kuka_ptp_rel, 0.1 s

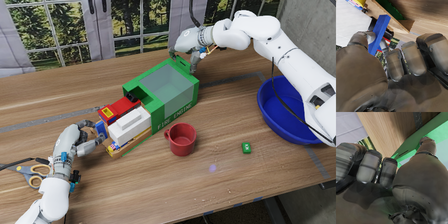R joints 2 -35 -46 -55 -54 35 27, 743 -207 155, 22 -22 -95, -90 -43 -11, 66, tips -65 -125 235, -64 -208 236, -23 -143 136, -2 -144 133, 17 -151 126. L joints 47 43 37 -89 3 -6 17, 597 122 79, 31 -73 -61, 92 40 -1, 8, tips -73 154 215, -73 170 216, -45 148 126, -24 150 123, -4 157 116. Camera 39 67 852, 59 -17 -79, -28 -96 0

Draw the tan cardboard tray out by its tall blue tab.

R: PTP_REL {A1 0.80, A2 0.26, A3 -0.31, A4 1.85, A5 -0.54, A6 0.59, A7 -0.87}
R: GRIP(22.1)
L: PTP_REL {A1 0.24, A2 0.32, A3 -0.16, A4 0.03, A5 -0.13, A6 -0.25, A7 0.00}
L: GRIP(0.0)
